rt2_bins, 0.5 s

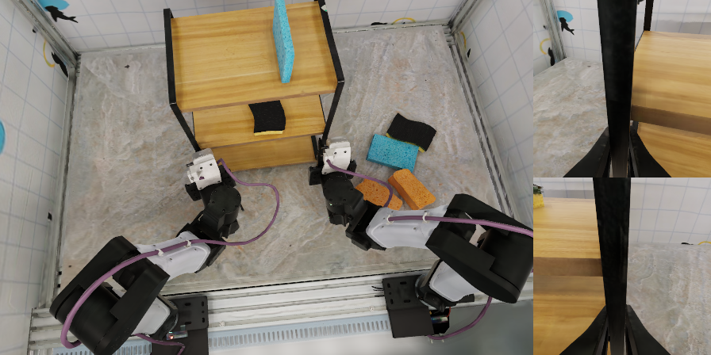R 347 -97 129, 98 4 -19, 5 -100 2, 12. L 340 186 138, 95 26 -16, 26 -96 2, 13. Camera 28 58 873, 32 -2 -95, -9 -100 -1

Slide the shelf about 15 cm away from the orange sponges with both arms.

0 127 160 128 128 128 128 255 126 160 129 128 127 128 255
